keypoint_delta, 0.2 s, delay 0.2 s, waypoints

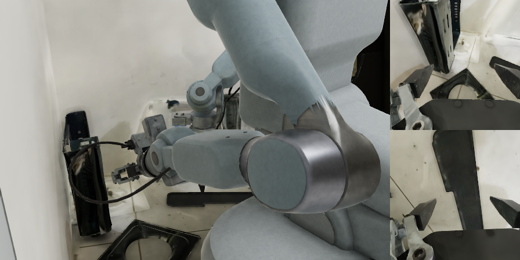R 32 702 1113, 4 100 -3, 17 2 99, 95. L -155 532 893, -42 58 70, 85 0 52, 101. Camera 762, 0 42 91, 100 0 0

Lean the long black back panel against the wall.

R515503505505501499486498510
